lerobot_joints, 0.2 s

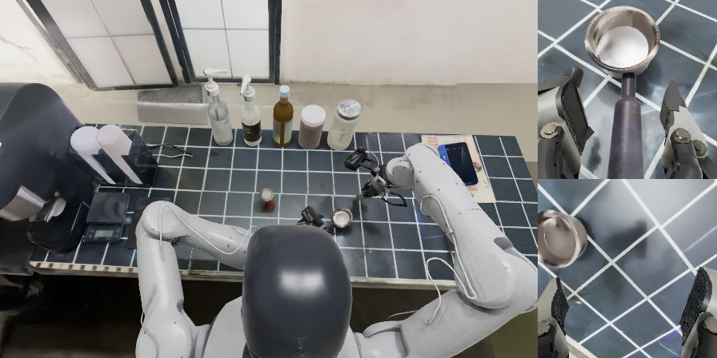R joints -108 64 101 -90 42 -34 46, 475 -265 160, 20 24 -95, 77 -64 0, 92. L joints -10 -70 29 -118 -14 37 21, 368 -145 69, 53 -79 -30, -82 -57 6, 56. Camera 16 22 1070, 46 3 -89, 5 -100 -1
{"right_j1.pos": -107.6, "right_j2.pos": 64.5, "right_j3.pos": 100.8, "right_j4.pos": -90.3, "right_j5.pos": 42.3, "right_j6.pos": -34.5, "right_j7.pos": 45.7, "right_grip.pos": 77, "left_j1.pos": -10.3, "left_j2.pos": -70.3, "left_j3.pos": 29.2, "left_j4.pos": -117.6, "left_j5.pos": -13.5, "left_j6.pos": 37.2, "left_j7.pos": 20.6, "left_grip.pos": 46}

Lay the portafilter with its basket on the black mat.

{"right_j1.pos": -107.6, "right_j2.pos": 64.5, "right_j3.pos": 100.9, "right_j4.pos": -90.3, "right_j5.pos": 42.3, "right_j6.pos": -34.5, "right_j7.pos": 45.7, "right_grip.pos": 77, "left_j1.pos": -7.9, "left_j2.pos": -71.4, "left_j3.pos": 30.9, "left_j4.pos": -115.4, "left_j5.pos": -12.3, "left_j6.pos": 36.5, "left_j7.pos": 22.0, "left_grip.pos": 43}
